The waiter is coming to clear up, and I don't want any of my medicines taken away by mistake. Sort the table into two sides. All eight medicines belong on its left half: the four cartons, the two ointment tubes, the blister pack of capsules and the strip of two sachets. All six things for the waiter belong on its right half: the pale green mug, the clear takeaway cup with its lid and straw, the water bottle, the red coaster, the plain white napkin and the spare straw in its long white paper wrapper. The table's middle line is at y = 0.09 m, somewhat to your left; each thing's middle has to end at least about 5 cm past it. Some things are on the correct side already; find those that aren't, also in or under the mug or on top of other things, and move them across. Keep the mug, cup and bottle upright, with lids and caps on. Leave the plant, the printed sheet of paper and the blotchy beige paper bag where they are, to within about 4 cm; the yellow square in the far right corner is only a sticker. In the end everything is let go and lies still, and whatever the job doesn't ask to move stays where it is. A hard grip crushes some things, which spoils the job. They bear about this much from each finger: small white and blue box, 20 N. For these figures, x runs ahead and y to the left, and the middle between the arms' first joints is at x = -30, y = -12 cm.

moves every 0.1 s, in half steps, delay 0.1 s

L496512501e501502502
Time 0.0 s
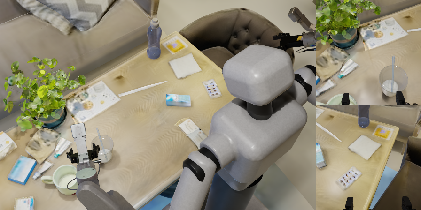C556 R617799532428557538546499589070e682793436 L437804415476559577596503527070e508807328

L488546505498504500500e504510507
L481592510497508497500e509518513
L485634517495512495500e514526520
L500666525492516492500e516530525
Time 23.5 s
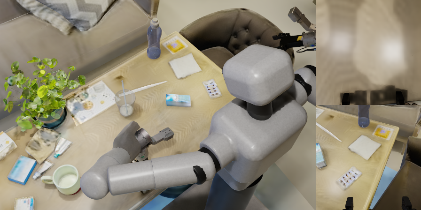C556 R617799532428557538546499589070e682793436 L490876430507599509564502423069e462763365

L482508466493500502500e503502480
L486504476e503504478
L492504483
L495502486
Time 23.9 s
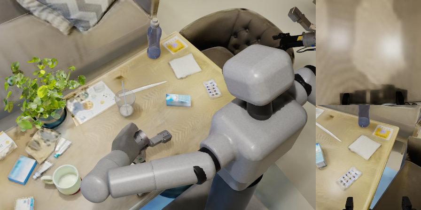C556 R617799532428557538546499589070e682793436 L487876427506600507564501423069e463763363

L495502488
L493502488
L492502490
L492502490498498501500
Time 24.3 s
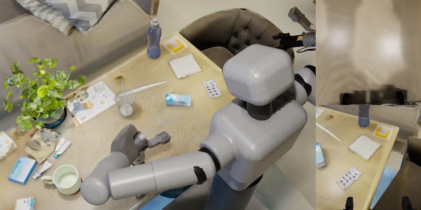C556 R617799532428557538546499589070e682793436 L486876425506600506564501423069e463763361

L490502489
L492500492
L495500495
hold
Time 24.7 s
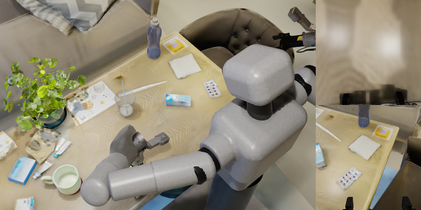C556 R617799532428557538546499589070e682793436 L485876424506600505564500423069e463762361

L499502498
hold
L500500500
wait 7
L498472500
L498444501498500500500
L471428501
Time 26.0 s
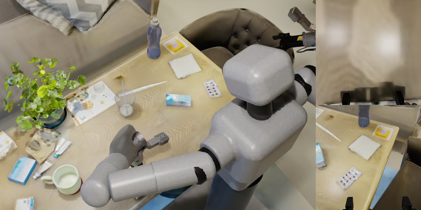C556 R617799532428557538546499589070e682793436 L484873423506600504565499424069e464761359

L441428497
L422430491
L418432491
L418434491
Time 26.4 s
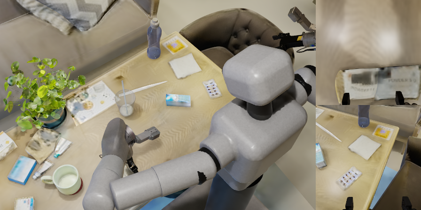C556 R617799532428557538546499589070e682793436 L474860420507600503564498423069e467757350

L418436490
L428444492
L439452495
L465472499
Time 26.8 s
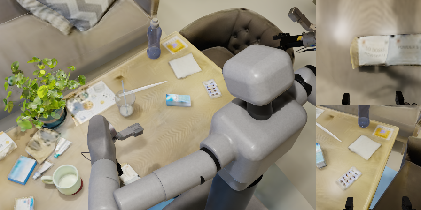C556 R617799532428557538546499589070e682793436 L459849417506600503564498423069e469756343

L487488503
L500496502
L500496502
L499498504
L499498504
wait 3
L485502500500490500500e497500505
L448508501500462500500e492500515
